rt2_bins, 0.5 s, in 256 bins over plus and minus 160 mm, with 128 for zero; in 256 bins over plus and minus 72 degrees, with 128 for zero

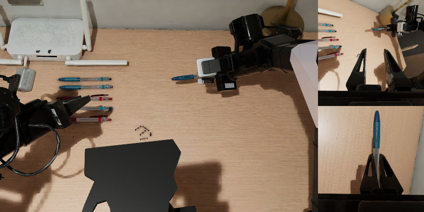R 441 -179 72, 30 57 -77, 92 3 38, 8. L 340 104 196, 56 -75 -34, -38 -60 70, 30. Camera -11 7 851, 44 -8 -90, -13 -99 3

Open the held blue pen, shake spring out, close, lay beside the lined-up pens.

0 112 144 156 131 112 135 255 141 85 120 123 125 123 186
